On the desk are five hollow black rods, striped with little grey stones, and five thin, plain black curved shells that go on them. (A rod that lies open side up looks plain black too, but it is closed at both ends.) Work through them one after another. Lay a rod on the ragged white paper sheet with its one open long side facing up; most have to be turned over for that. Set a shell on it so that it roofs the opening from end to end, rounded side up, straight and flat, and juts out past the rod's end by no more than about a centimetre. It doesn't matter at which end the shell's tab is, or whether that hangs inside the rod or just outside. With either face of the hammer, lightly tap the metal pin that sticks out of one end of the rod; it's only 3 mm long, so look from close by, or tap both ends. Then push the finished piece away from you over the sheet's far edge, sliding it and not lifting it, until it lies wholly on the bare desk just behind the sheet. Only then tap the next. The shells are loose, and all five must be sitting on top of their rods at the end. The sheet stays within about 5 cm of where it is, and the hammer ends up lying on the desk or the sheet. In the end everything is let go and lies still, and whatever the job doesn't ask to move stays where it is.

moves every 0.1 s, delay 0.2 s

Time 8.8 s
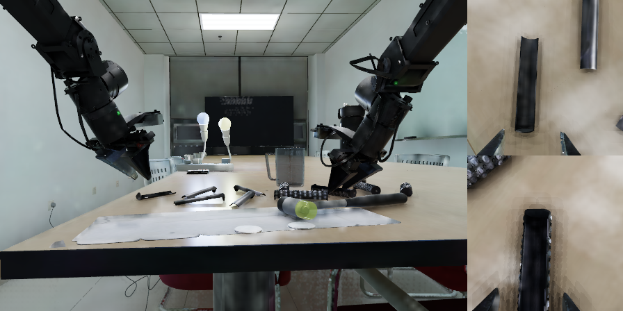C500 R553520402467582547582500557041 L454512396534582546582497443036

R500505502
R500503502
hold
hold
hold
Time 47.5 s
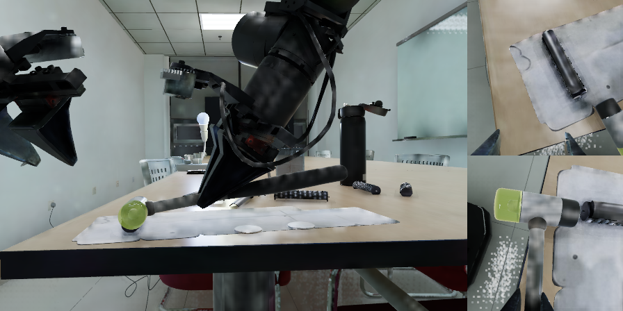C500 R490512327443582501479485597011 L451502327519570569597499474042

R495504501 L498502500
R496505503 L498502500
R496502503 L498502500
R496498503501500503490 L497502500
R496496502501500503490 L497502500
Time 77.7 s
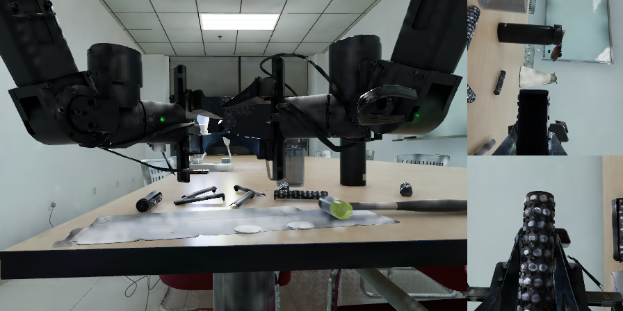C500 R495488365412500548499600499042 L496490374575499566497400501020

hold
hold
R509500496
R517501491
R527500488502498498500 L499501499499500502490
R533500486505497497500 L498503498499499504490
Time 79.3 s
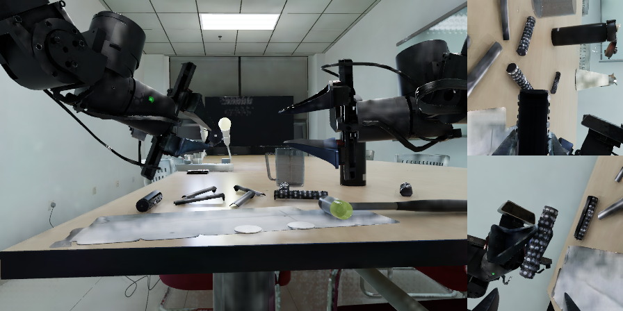C500 R519493359404508526518591537042 L490497367565537566542410509020

R520514495514487489500 L489513489496499523490
R520514493514487490500 L488513489496499523490
R520515491513486490500 L487512488496499523490
R519513490514486491500 L487512488497499523490
R520512490514487491500 L487511488497499523490
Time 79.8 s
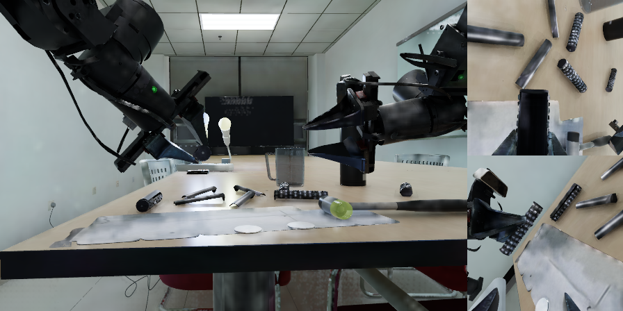C500 R529497361403522512525574562042 L486503362547561564571431514020

R520511491514487491500 L487511488497499523490
R520509493514487491500 L486511488496498523490
R520508493513487491500 L486512488496498523490
R520508493513488491500 L485514488496498523490
R520509494513488491500 L486517489496498521490
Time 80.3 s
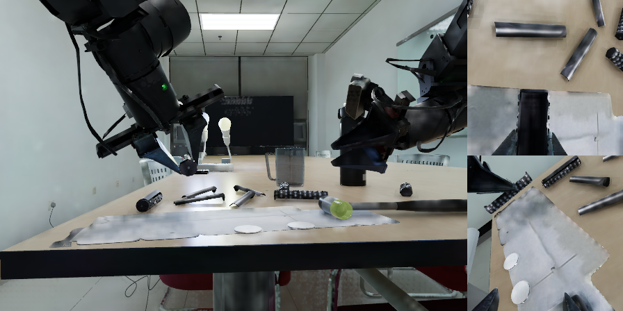C500 R538502360407537500520551584042 L481507356522576562590460517020

R520508495513488490500 L487520491497498519490
R520508495512488491500 L490525494498499513490
R519507495511489491500 L493526497499499507490
R513505495506493495500 L495518499500499503490
R513505495506493495500 L497511501
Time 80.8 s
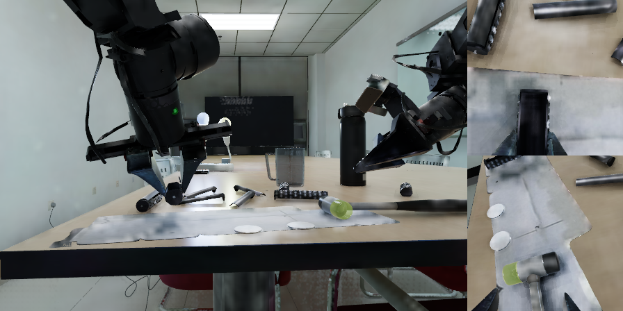C500 R547506360415552495510527596042 L477515353504581559597482518020

R514505496507492494500 L498507502
R512504495506493495500 L498507501
R510504495504494496500 L497504500
R508503495504495497500 L497501500
R508502496504496497500 L497500500
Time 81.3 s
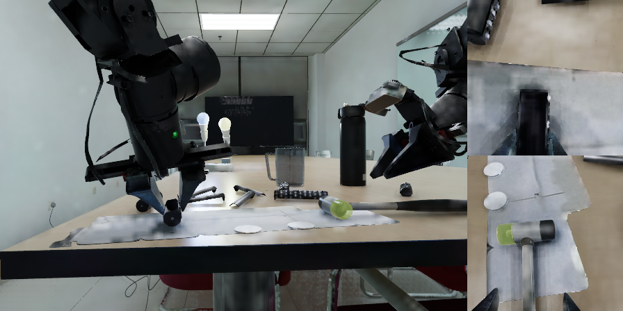C500 R554510359423563493499510599042 L477521353503581559597483519020

R508501496503496497500 L497500500
R506499496502497498500 L497500500
R506498496502497498500 L497500500
R506498496503497498500 L497500500
R505498496502498499500 L498500500
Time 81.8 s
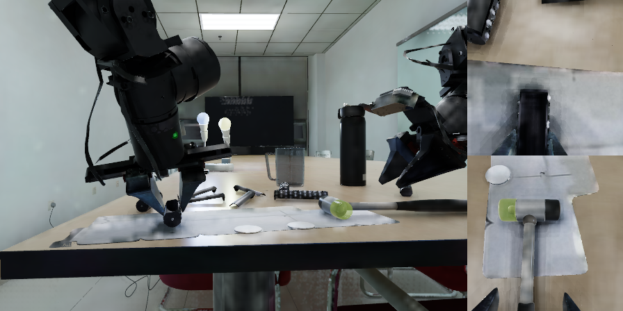C500 R557512359427568493493502600042 L477521353502581559597483519020

R502497496
R500497495
R499497495
R499497495497501501500
R499496495497501501500
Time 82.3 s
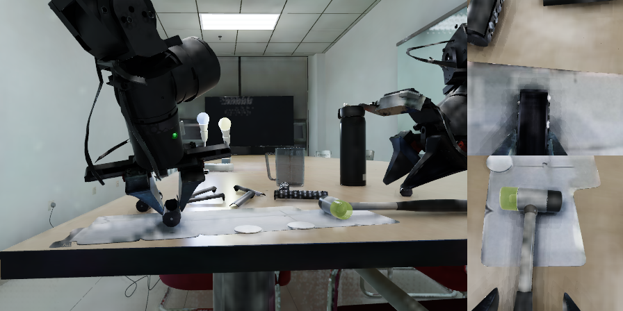C500 R559512359429570494490498600042 L477520353502581559597484519020

R499496495497500501500
R499496495497500501500
R499496495497501501500
R498496494496501502500
R498496495496501502500
R498496495497501502500
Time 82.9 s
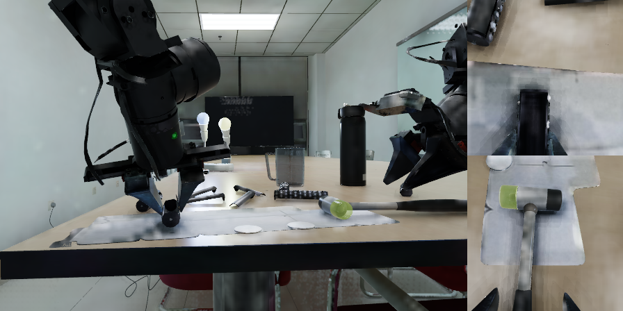C500 R559513359429570495490498599042 L477521353502581559597484519020

R498496495497501502500
R498497495496501502500
R498496495497501502500
R498496495497501502500
R498496495496501502500 L500500500500500500517
R498496495497501502500 L500500500500500500517
R498496495497501502500 L500500500500500500513
R498496495496501502500
R498496495497501502500
R498496495497501502500
R498496495497501502500
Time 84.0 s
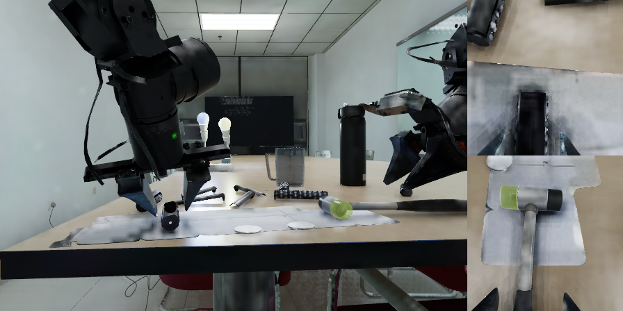C500 R559512360429570495490497599042 L476521353502581559597484519035

R499496496497501502500 L500491500
R498496496497501502500 L500483500
R498496496497501502500 L500474503501504500500
R498496495497501502500 L500471506501508501500
R498496495497501502500 L500481510501515502500
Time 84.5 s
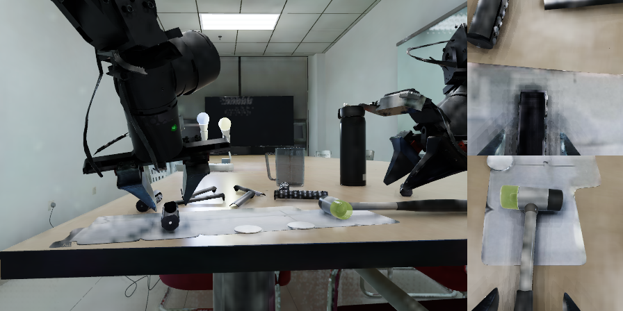C500 R559513359429570494490498599042 L477516353502581559597485518035

R499496496497501502500 L500492513500520502500
R499495496497501502500 L501498515501523502500
R498495496497501502500 L503498515502524501500
R498496495496501502500 L504498515502525501500
R498496495496501502500 L504499515502525502500
